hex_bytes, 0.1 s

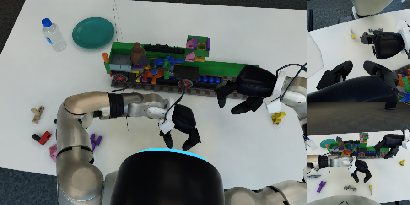R 190 511 241, -36 90 -25, -88 -25 39, 23, tips -15 64 132, -15 95 129, -51 38 63. L 71 627 170, -8 83 -55, 99 -1 -15, 27, tips 5 62 126, 6 96 133, 43 37 57. Camera 699, 0 90 44, 100 0 0

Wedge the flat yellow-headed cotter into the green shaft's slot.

8277CB7EC863833805B0180080080080080080080080080081E86582D800800800A44800800800800800800800800800
